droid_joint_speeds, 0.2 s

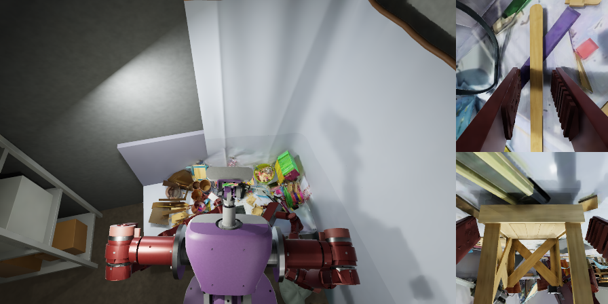R joints 141 -95 -68 -58 41 61 79, 414 -191 23, 34 58 -74, -86 52 0, 92. L joints 20 102 -31 -43 11 53 -30, 500 85 20, 44 0 -90, -52 -81 -26, 25. Camera -178 -13 1631, 56 3 -83, 3 -100 -1

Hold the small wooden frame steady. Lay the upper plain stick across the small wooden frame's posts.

[0.00, 0.00, 0.00, -0.01, 0.00, 0.00, 0.00, 0.00, 0.03, 0.01, -0.04, -0.06, 0.04, 0.06, 0.03, 0.72]
